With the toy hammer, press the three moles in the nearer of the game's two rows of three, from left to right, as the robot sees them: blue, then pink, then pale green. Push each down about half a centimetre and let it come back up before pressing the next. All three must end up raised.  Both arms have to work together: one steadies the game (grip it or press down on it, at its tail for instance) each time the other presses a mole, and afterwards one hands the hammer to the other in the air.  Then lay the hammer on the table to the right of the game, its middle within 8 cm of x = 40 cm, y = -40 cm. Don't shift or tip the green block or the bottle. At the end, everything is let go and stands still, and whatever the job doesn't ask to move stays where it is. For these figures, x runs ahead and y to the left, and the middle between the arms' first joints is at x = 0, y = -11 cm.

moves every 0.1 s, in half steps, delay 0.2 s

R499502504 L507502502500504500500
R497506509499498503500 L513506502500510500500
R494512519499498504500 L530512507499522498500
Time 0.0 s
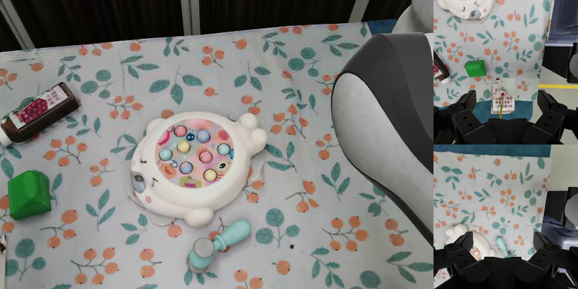C562 R550632319500600500516500401085e569548202 L427631303500600500516500401085e445547186

R491520530498496507500 L546520510499534496500
R487530542496494512500 L561528513499544496500
R483536550492492515500 L571538516496550495500
R478540554492490515500 L577544516496552493500
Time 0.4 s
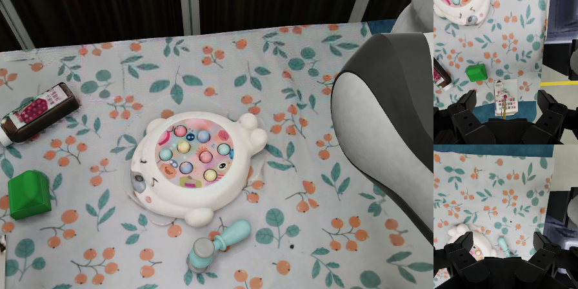C562 R550632320500600501516501401085e569547202 L429631303500600500509500400085e444547186

R475540557491490516500 L579548516496552493500
R473540558492490515500 L580550518496552493500
R473538558493490517500 L577548516496552493500
R473538558493492517500 L577548516496554493500
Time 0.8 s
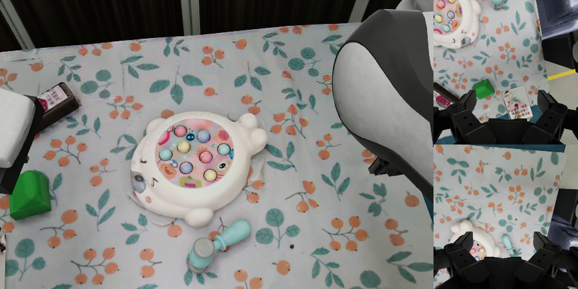C562 R549637327494600499520501402085e568544212 L440635306501600499480499402085e440545189

R474536555493492517500 L579546516496554493500
R474536555492492515500 L579544516496554493500
R475536557492490515500 L580544518495554491500
R473538558494490515500 L580542518495552491500
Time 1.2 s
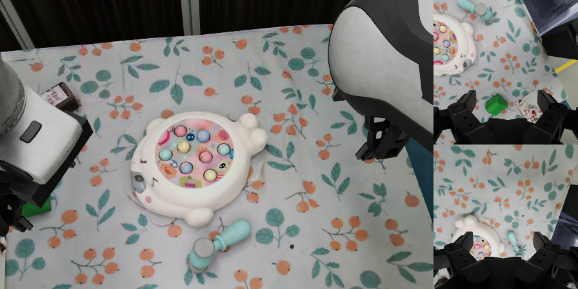C562 R547642334487599497523500403085e568541223 L450640308502600497454498411085e437543195

R474538560494490515500 L578540520494552494500
R475540559494492515500 L579538522494552494500
R477540558494492515500 L582538523494554494500
R477540558494492515500 L582538525494554494500
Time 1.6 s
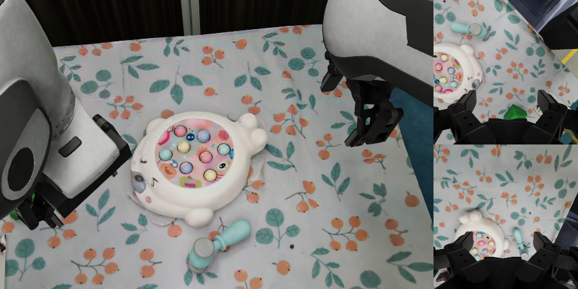C562 R544646340481598494527500404085e567539233 L460645309503600495432498427085e436542201

R479542556494490515500 L582540523494554494500
R478544554494490515500 L582542523494552494500
R480548553494492515500 L579544522494552494500
R481552551494492515500 L577550521492552494500
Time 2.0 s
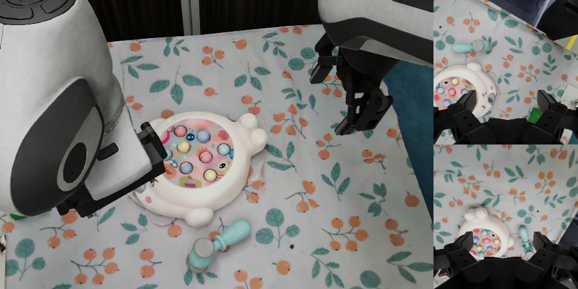C562 R542651347475596491531500405085e565540244 L470650311502600493414498448085e437540210

R481554549494492513500 L574554519492552496500
R482554548494492513500 L572558520492552496500
R482554546494492513500 L572560520492552496500
R482554546494492513500 L572560520491554499500
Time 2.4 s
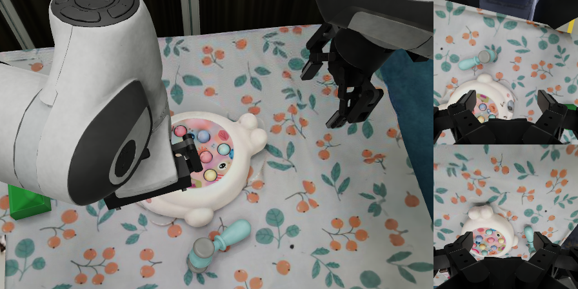C562 R540657353469594488534500406085e563541254 L480655313501600490404498473085e440539219

R483554544494490515500 L570560519491554499500
R483552544492490515500 L570560521491554499500
R485552543492490515500 L566562522494554500500
R487550542492492513500 L565562523494554500500
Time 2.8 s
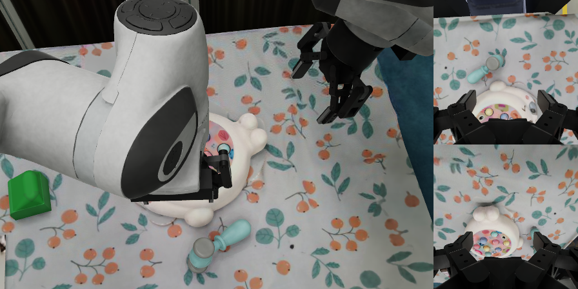C562 R538664358464592486538500407085e561544265 L489662315499599487400499500085e445540229

R487550542492492513500 L562562521494554502500
R486550541491492516500 L560562522495554504500
R486550541491492516500 L561562524495556504500
R480552536492490515500 L561564524497556503500
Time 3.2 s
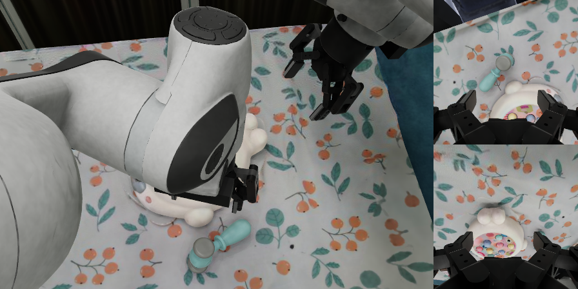C562 R536670363460590482541500409085e559548274 L498670316496599485403500526085e451542239

R477554533492490515500 L558566523497556503500
R468552523492492515500 L551568519497554503500
R466546518492492515500 L543566515497548503500
R470538512494494515500 L532558513497540503500
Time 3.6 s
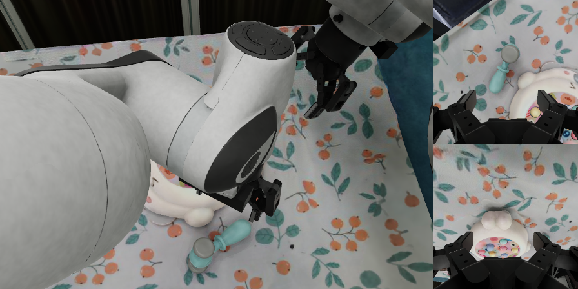C562 R535677368456587478544499410085e558553283 L506677318491598485414500551085e456546248

R473530509494494513500 L525552511497534503500
R479524507496496512500 L518544511499530503500
R481520506495496510500 L516536509499526503500
R483518506497496509500 L515532508499522503500
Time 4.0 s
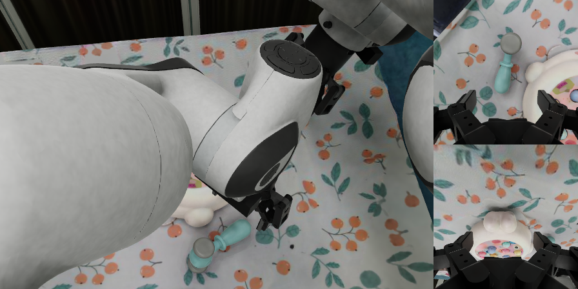C562 R531682369453585474547499412085e557557289 L511684319487598485425500566085e460549254

R483516506497496509500 L513530508501520502500
R485514505497498509500 L511526507500514500500
R485514505497498509500 L511526507500514500500
R485514505497498509500 L510528505501516502500
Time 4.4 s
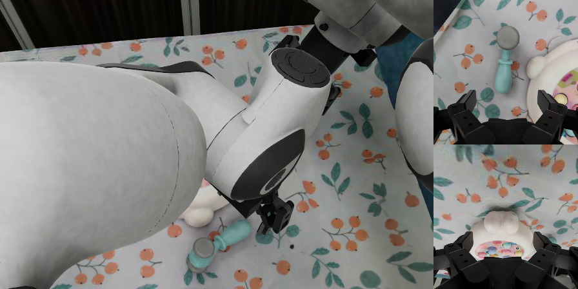C562 R530684369452583473548499412085e557559290 L512687319485598486432500573085e462551256

R487514504496498508500 L510526505501514502500
R489512504496498508500 L510522505501512502500
R491510503496498508500 L510518505500508500500
R491506505498498507500 L508514506500506500500
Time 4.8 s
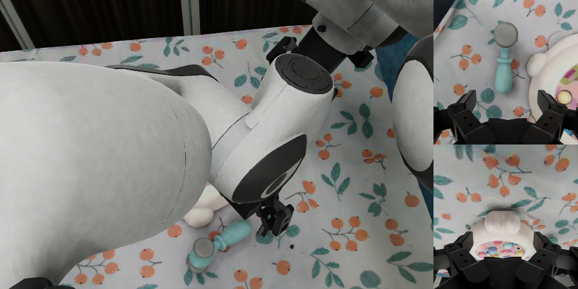C562 R529685369451583472549499413085e556560291 L513689319484598486435500576085e463552257

R493506504498500507500 L506512506
R493506504498500507500 L506512506
R494506502 L504512505
R497506503 L503510503
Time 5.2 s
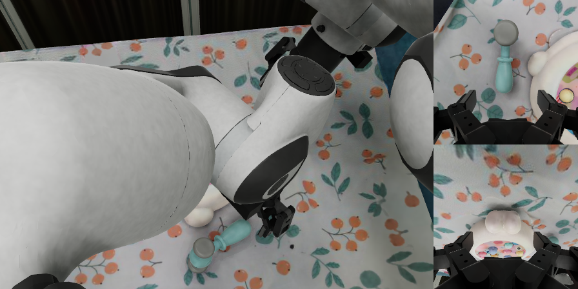C562 R528685369450582472549499413085e557560292 L513690319484598487436500577085e463552258

R498504501 L503506501
L501502502
hold
R500496500 L498496501
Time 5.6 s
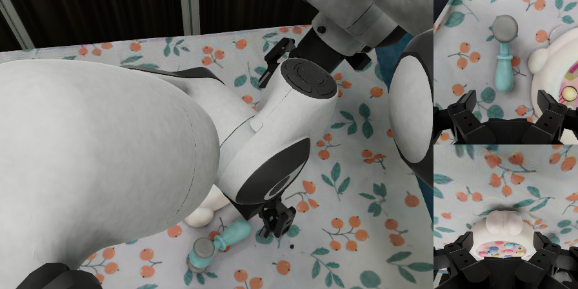C562 R528687370449581471549500413085e557561293 L514692319484598487438500578085e464553259

L498496501
L497498499
L497498499
L497498499
L497498499
L497498499
L497498499
L497498499
L497498499
L497498497
L499498496
L499498496
L499498496
L497498499
L497498499
R487516494 L493522492501502502479
R476536491 L490548484500504500479
R465554484499502498500 L487572481500502500480
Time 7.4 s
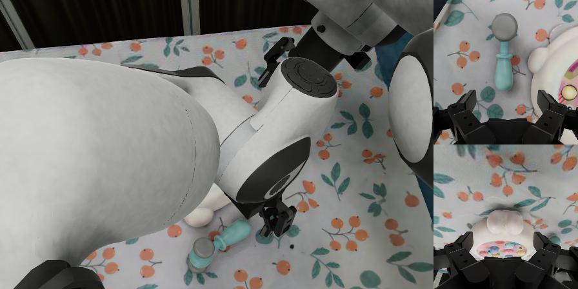C562 R527686370449581471549500413085e557562294 L514692320484598487438500578085e464554260

R458572480 L489592479500500500495
R458580480 L490576484
R458580482 L493554492
R466570486 L496530499
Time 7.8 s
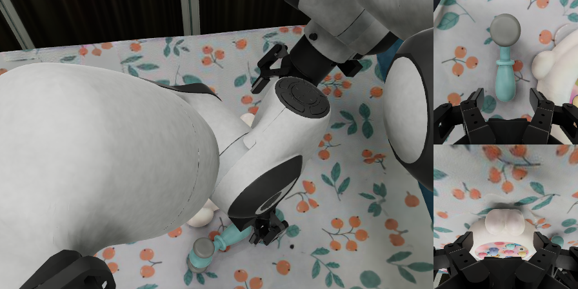C562 R524690368448580470549499413085e556563295 L512699317483598487440500580064e465555261

R472560491 L497514505
R484544495 L497508505
R491532497 L497508503
R496522499 L497508503
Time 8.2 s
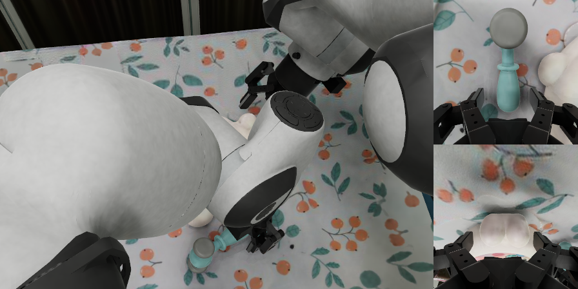C562 R519698365448580470548498412085e554565297 L511703315483598486441501580064e466557264

R497518499 L497508503
R497518499 L497508503
R497518497 L497508503
R497518497 L497508503
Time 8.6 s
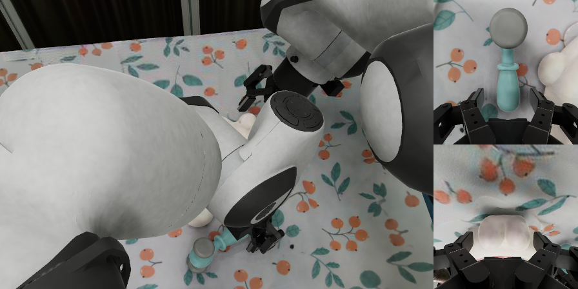C562 R519699364448580470548498412085e554566297 L511703315483598486440501580064e466557264

R497518497 L498506501
R497516499 L500504500500500500460
R496516499 L502504499500500500460
R496514499 L504502501500500500460
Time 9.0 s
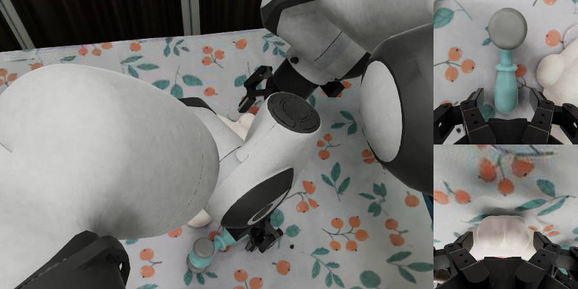C562 R519700364448580470548498412085e553566297 L511704316483598487439500579063e466557264

R495510497 L504502501500500500460
R496506499 L504502501500500500466
R498504501 L502502499500500500470
L502502499500500500470
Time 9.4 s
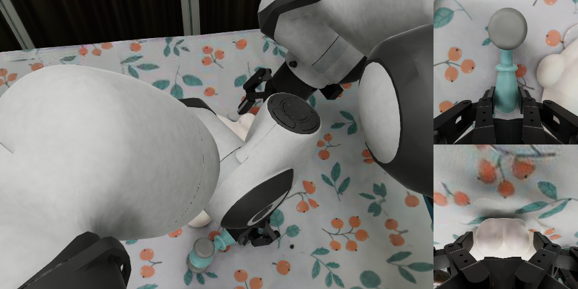C562 R518701364449581471548499412085e553566297 L511704316483598487439500579030e466557264

L503502501500500500470
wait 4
L503486501500496500490
R501500504 L503470501499492498490
R501498504501500502460 L503440501501484497490
R501498504501500502460 L501410502501476497490
R501500504500500500460 L499402498501474496490
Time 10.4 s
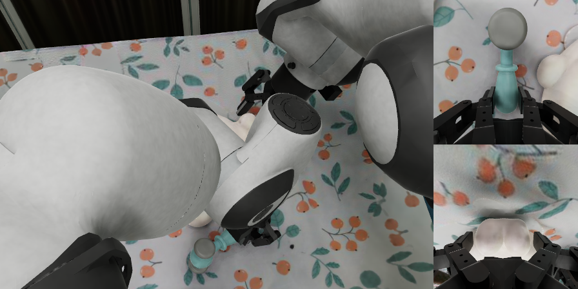C562 R518702364449581471548499413085e553566297 L511703316483598488437499578030e466557263

R501500504500500500460 L491394497501466496490
R501500502500500500460 L482396496500458494490
R501500502500500500460 L473408494500450494490
L466418492502446493490
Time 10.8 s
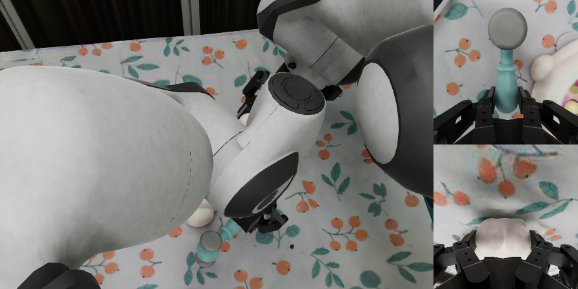C562 R518701364449581471548500413071e553566297 L512693319487599489428498569030e463553258

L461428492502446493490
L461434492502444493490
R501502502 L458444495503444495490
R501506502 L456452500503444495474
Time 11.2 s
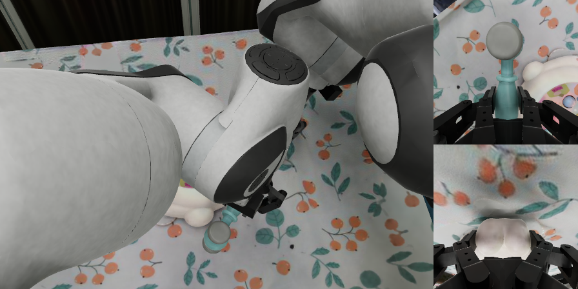C562 R518701364449581471548500413071e553566297 L509684321492599490412498548028e459548253

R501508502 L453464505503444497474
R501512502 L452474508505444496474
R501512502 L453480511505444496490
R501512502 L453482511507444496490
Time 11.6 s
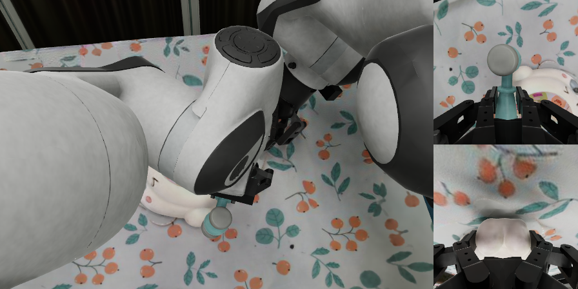C562 R518701364449581471548500413071e553566297 L504679324494600492402496522026e456546249

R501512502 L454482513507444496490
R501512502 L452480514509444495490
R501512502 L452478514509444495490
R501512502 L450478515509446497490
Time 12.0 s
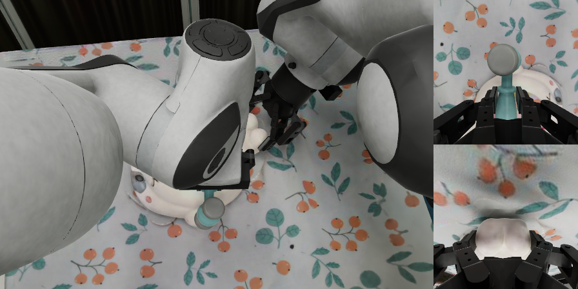C562 R518701364449581471548500413071e553566297 L498679329496600495400496493026e454546249

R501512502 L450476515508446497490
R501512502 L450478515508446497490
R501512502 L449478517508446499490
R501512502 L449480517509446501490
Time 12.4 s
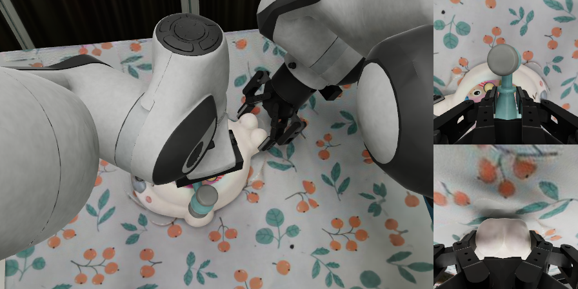C562 R518701364449581471548500413071e553566297 L492679333497600499406497465026e453545249

R501512502 L449484517508446504490
R501512502 L449486517508448506490
R501512502 L449486517506448506490
R501512502 L449488519506448506490
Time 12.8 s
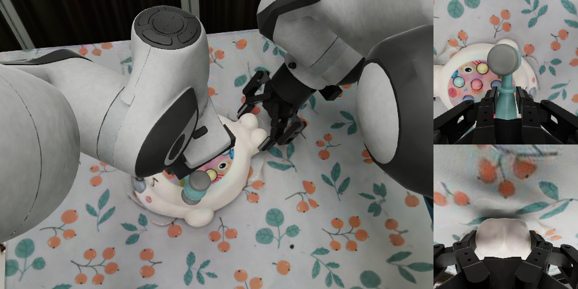C562 R518701364449581471548500413071e553566297 L485678337496600502420498440026e451545249

R501512502 L451490523506448506490
R501512502 L450492527504446507490
R501512502 L453492530504448507490
R501512502 L458494531503452508490
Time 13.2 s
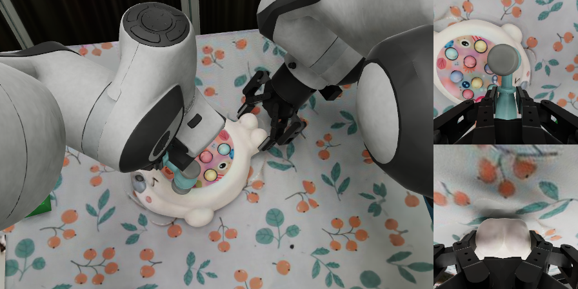C562 R518701364449581471548500413071e553566297 L479678340492600504440498420026e451545249

R501512502 L465496527502462506490
R501512502 L472498522500468506490
R501512502 L474498517498474507490
R501512502 L475496515498476507490
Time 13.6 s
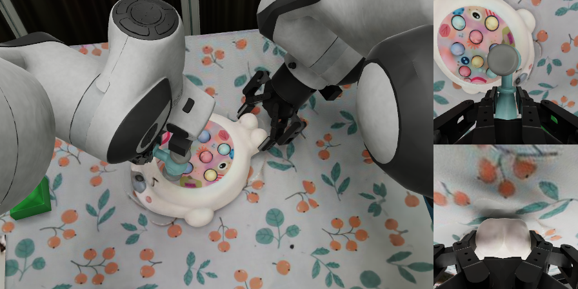C562 R518701364449581471548500413071e553566297 L473678344489599505460500408026e450546251

R501512502 L475494515497478505490
R501512502 L479492513497482505490
R501512502 L479492511496484506490
R501512502 L479494511496482506490
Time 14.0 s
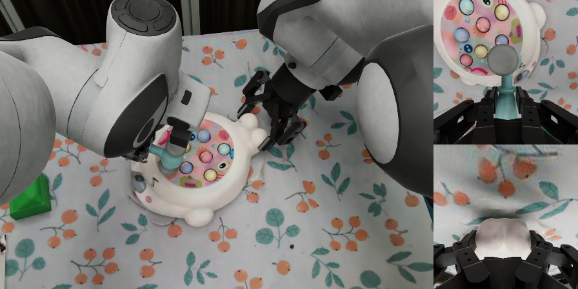C562 R518701364449581471548500413071e553566297 L471678346487599505472501404026e451547252

R501512502 L484494510496486506490
R501512502 L487494506497492503490
R501512502 L491494505497496503490
R501512502 L491492503
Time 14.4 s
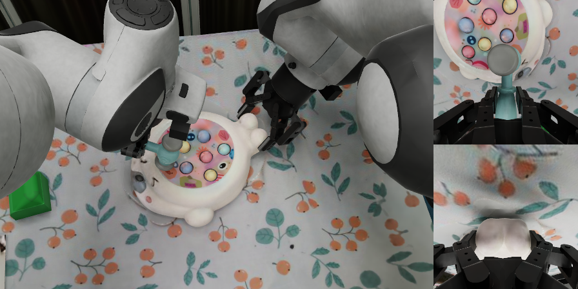C562 R518701364449581471548500413071e553566297 L469678347485599504479501402026e451547253

R501512502 L492492503
R501512502 L492492503
R501512502 L492492503
R501512502 L494494502
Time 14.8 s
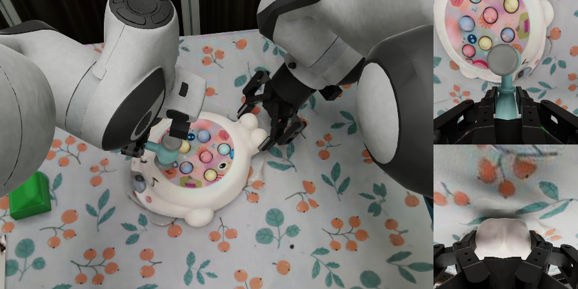C562 R518701364449581471548500413071e553566297 L469678347485599504480501402026e451547253

R501512502 L494498502
R501512502
R501512502
R501512502
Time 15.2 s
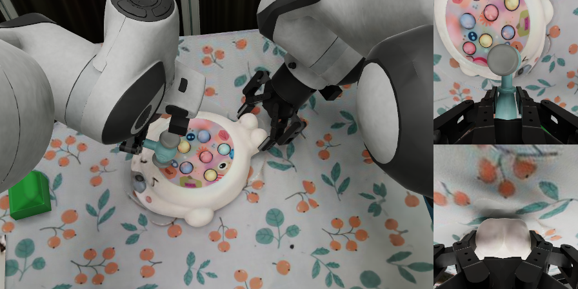C562 R518701364449581471548500413071e553566297 L468677347484599503481499402026e451547253

R501512502
R501512502
R501512502
R501512502
R501512502
R501512502
R501512502
R501512502
